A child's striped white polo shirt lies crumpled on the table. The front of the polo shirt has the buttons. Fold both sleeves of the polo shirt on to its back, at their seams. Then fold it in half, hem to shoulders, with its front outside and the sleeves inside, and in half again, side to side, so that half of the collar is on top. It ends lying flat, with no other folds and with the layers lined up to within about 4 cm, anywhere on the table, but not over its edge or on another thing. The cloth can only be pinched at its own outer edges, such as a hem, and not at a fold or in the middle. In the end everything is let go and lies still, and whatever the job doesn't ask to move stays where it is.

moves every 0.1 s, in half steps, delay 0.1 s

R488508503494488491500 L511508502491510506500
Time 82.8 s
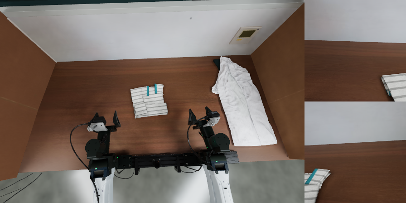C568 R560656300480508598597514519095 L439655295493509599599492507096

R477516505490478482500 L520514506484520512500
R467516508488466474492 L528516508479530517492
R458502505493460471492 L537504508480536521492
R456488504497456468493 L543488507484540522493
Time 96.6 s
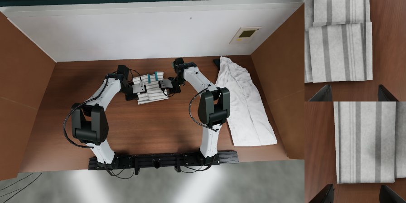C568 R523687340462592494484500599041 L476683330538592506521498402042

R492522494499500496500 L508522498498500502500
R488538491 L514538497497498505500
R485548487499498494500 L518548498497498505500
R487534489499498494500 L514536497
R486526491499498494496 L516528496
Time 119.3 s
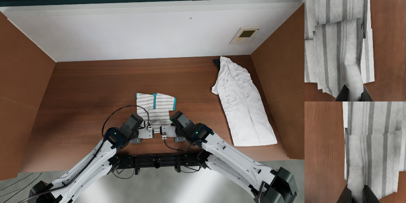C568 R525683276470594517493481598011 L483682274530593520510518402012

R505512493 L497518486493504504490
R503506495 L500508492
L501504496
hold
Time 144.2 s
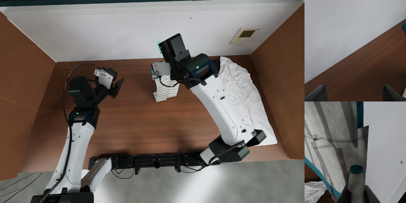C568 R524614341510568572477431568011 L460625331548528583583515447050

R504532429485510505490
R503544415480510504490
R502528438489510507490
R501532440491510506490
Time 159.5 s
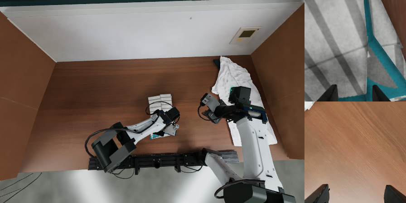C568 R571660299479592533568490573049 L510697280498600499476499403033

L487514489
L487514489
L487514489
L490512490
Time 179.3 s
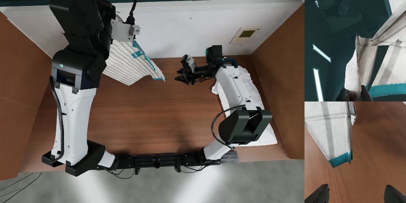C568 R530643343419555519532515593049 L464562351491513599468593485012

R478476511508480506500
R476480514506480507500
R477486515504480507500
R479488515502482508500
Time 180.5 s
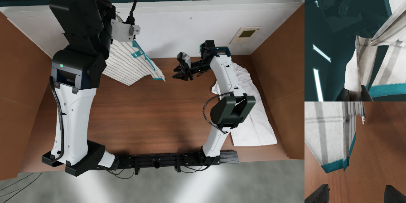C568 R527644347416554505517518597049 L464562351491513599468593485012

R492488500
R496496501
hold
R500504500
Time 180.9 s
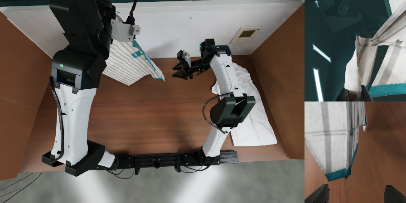C568 R526642347415552505516517597049 L464562351491513599468593485012

hold
hold
hold
hold
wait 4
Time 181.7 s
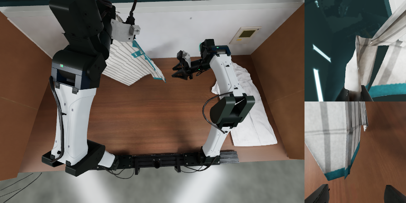C568 R526642347415552504516517597049 L464562351491513599468593485012

hold
hold
hold
hold
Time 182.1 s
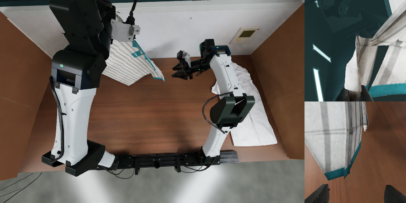C568 R526642347415552504516517597049 L464562351491513599468593485012

hold
hold
hold
hold
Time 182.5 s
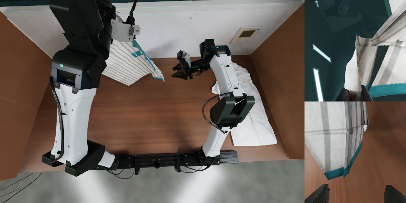C568 R526642347415552504516517597049 L464562351491513599468593485012

hold
hold
hold
hold
hold
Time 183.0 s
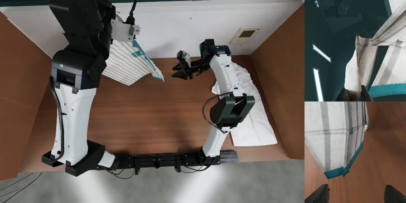C568 R526642347415552504516517597049 L464562351491513599468593485012

hold
hold
hold
hold
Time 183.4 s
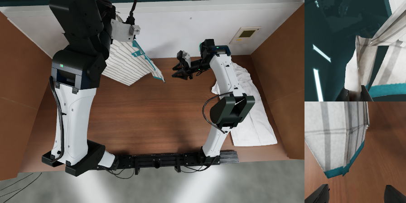C568 R526642347415552504516517597049 L464562351491513599468593485012

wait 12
R491504486512502508500
R482508473523502513500
R474504447525504519500
R469486435526504523500
R464482432520502526500
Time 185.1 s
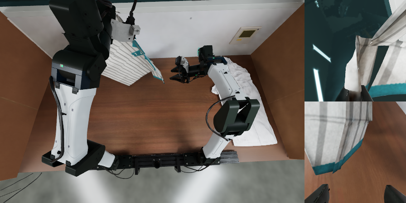C568 R523647347413547515516499599049 L464562351491513599468593485012

R465490436512502524500
R469502445502502520500
R474506459493502514500
R477504472490500509500
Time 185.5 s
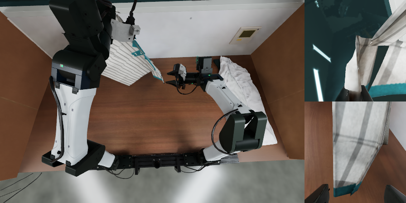C568 R517646341409535522518485597049 L464562351491513599468593485012

R481500480491500506500
R484500483495500505500
R484504485495500505500
R487508487
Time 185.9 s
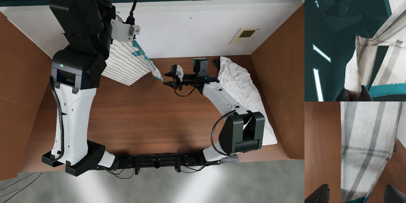C568 R514646340408533521518487598049 L464562351491513599468593485012

R487510487
R491512488
R497512488
R502512489
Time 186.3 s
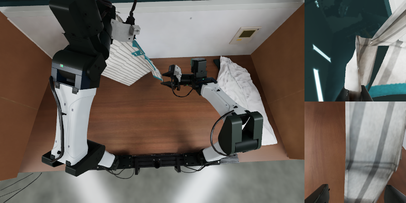C568 R511645339407532521518488598049 L464562351491513599468593485012

R504514491
R504514491
R504512491
R503506493
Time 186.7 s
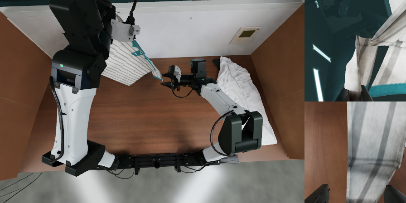C568 R511647339408532520518490598049 L464562351491513599468593485012

R501498496
R502494498
R502492498
R500492498
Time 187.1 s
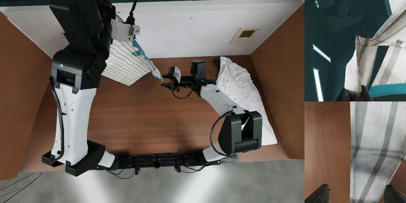C568 R511648338408533521519491598049 L464562351491513599468593485012

R500494498
hold
hold
R500502500502500500460
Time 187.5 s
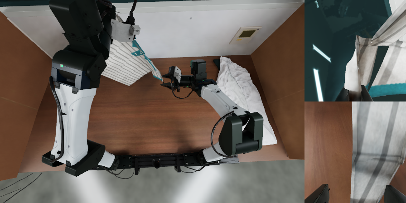C568 R511647338408532521519490598049 L464562351491513599468593485012

R500500500502500500460
R500500500500500500472
R500500500500500500486
R500500500500500500487
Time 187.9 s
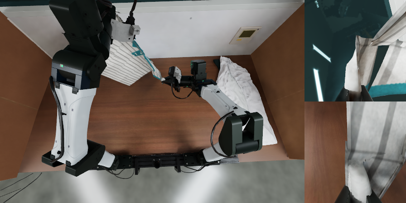C568 R511647338408532521519490598013 L464562351491513599468593485012

R500500500500500500487
hold
hold
hold
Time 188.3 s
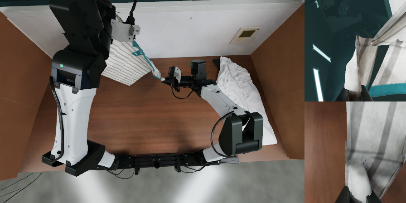C568 R511647338408532521519490598013 L464562351491513599468593485012

hold
hold
hold
hold
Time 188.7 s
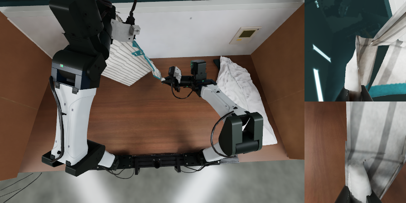C568 R511647338408532521519490598013 L464562351491513599468593485012

hold
hold
hold
hold
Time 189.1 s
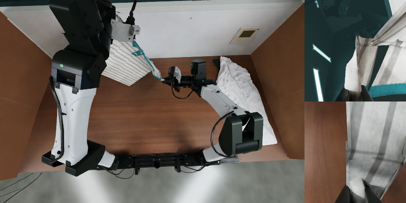C568 R511647338408532521519490598013 L464562351491513599468593485012

hold
hold
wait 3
R511478520508510492490 L497510513501500494490
R523458538519518483490 L494520526499500486490
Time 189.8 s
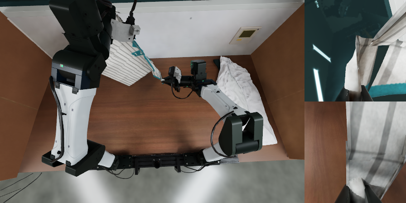C568 R512647338408533522519490598013 L464562351491513599468593485012

R521454540521518485490 L496524526498500484490
R527436555531520483490 L500538535496502480490
R533432562532524478490 L503542540497504478490
R529442557527520482490 L504540536496504480490
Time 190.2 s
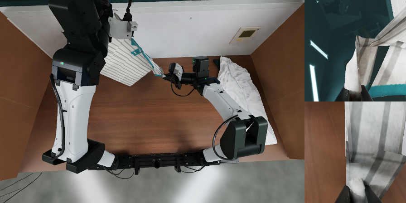C568 R514642342413538531526482595013 L461563354490512599474596486012

R534436560530524479490 L504546538493506479490
R539432565532526476490 L505548540495506477490
R538440557528524479490 L504542534495506479490
R540434561530524479490 L506548538493506479490
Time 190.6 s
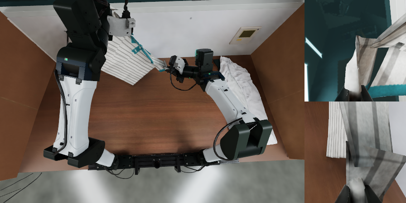C568 R518633351422542546534466588013 L460567359491513599484598486012

R543434564532528476490 L505548542495506477490
R540440557528524479490 L506544536495504479490
R542442560528526477490 L504550538493504477490
R543442564527528475490 L505550540494506475490
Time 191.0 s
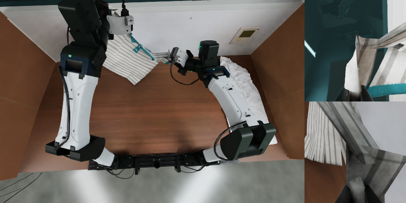C568 R521626357430542558539454580013 L459570363492514599492599486012

R538448557524522480490 L504544534495504479490
R538454561524524478490 L504550536493506479490
R540462569521526475490 L505550540495506477490
R535472562517524478490 L504546536495504479490
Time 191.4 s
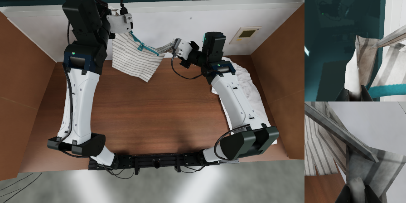C568 R526615363441539570542440568013 L458573367494514599502599486012

R537468565519526475490 L503552538493504477490
R541464571522528472490 L503554540492504475490
R535470562519524477490 L502548534493504479490
R535468562519526477490 L502548534495504479490
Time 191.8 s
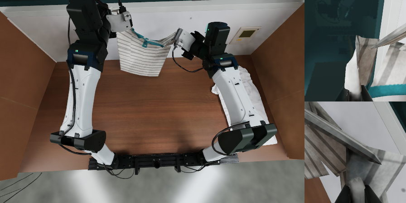C568 R531607370454536581543429556013 L457578372495516599511598485012

R536460568521528475490 L500544537497504476490
R530466559517524478490 L501544533495504479490
R533468556517524476490 L502552534493504479490
R533470556517524478490 L504548534493504479490
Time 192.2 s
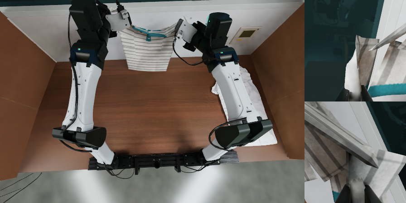C568 R535600377466530589542420543013 L456581376497516599521597485012

R531470556517524478490 L501546533493504479490
R524486544513518483490 L502538526494504483490
R521488540511516483490 L503528522496504484490
R519486539511514485490 L504518518499504486490
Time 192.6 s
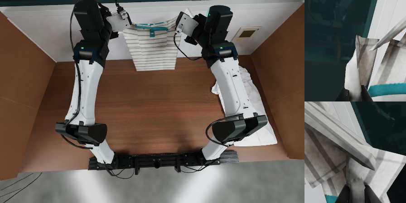C568 R539595383476525594538414533013 L455587381499519598528594482012

R517482539511514485490 L502514516501504487490
R516486535509514488490 L502512516502502489490
R513490532508512488490 L501514514500502490490
R513494530506512490490 L501520514498502490490
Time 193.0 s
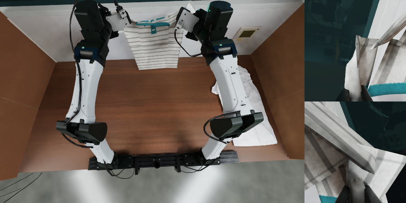C568 R541591386482521596535410526013 L455587382500518598532593483012

R513496530506510490490 L501520514498502490490
R513498530506510490490 L501518514498502490490
R510500526504508491490 L501514512498502492490
R509502523503508493490 L503512512499502494490
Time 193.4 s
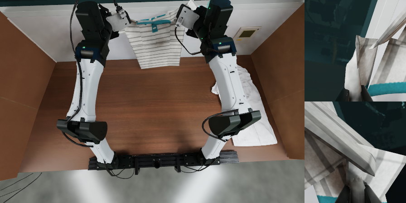C568 R542589388486519597533408522013 L455589383500519598535592482012

R507504521503506493490 L502506508501502494490
R506506519501506496490 L501502506
R504508518501504496490 L503500503
R504508518501504496490 L503502503
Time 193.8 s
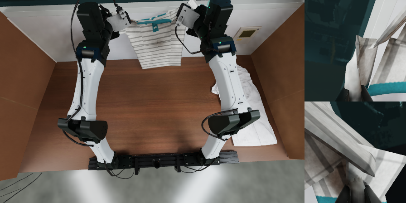C568 R542588388488518598533408521013 L455590384500519598536592482012

R503510514 L501502504
R502504510 L501504504
R501498504 L500504502
R500494500
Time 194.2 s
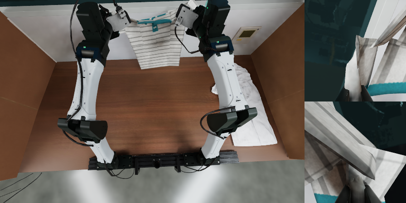C568 R543590390489519598531407521013 L455590384501519598537591482012

R500496498
hold
hold
hold
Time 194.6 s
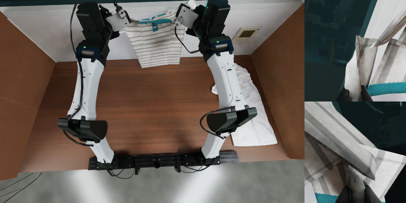C568 R543590390490518598531407521013 L455590384502518598537591482012

hold
hold
hold
hold
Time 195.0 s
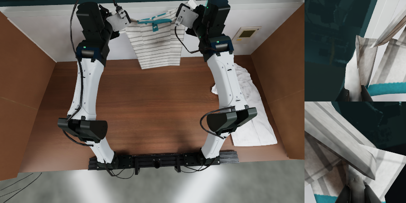C568 R543590390490518598531407520013 L455590384502518598537591482012

hold
hold
hold
hold
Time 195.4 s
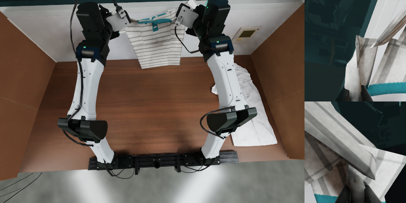C568 R543589390490518598531407520013 L455590384502518598537591482012

hold
hold
hold
hold
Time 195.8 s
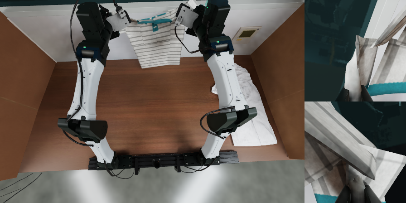C568 R543589390490518598531407520013 L455590384502518598537591482012

hold
hold
hold
hold
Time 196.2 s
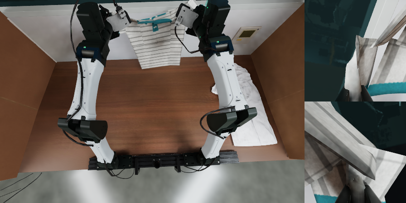C568 R543589390490518598531407520013 L455590384502519598537591482012

hold
hold
hold
hold
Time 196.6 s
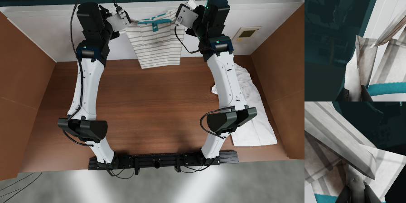C568 R543590391490518598531407521013 L455590385502519598537591482012

hold
hold
hold
R500496500
hold
